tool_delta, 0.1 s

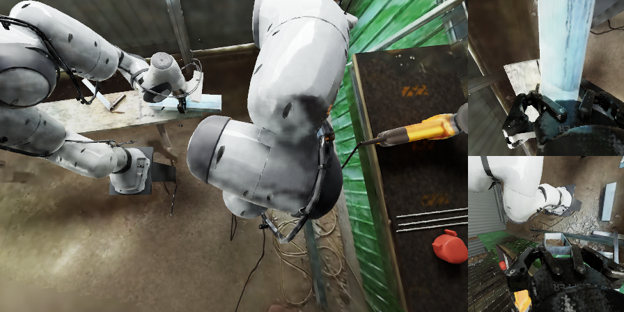R 216 557 276, 2 76 -65, -7 65 76, 51. L -235 917 391, 0 100 -1, -4 -1 -100, 87. Camera 936, 1 99 13, 100 -1 0

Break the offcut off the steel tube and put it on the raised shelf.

R483473490492500499460 L501501475500500500501
